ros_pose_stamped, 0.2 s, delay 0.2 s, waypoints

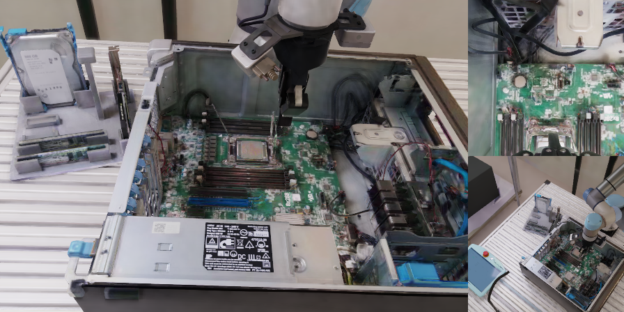R 322 3 102, 0 0 -100, 100 -6 0, 0. Camera 759 -129 472, -69 9 -72, 6 100 7
pose: {position: {x: 0.3222, y: 0.0030, z: 0.1024}, orientation: {x: -0.729, y: -0.685, z: 0.000, w: 0.002}}
gripper: {position: 0.0000}

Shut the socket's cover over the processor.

pose: {position: {x: 0.3210, y: -0.0214, z: 0.1011}, orientation: {x: -0.729, y: -0.685, z: -0.005, w: 0.006}}
gripper: {position: 0.0001}
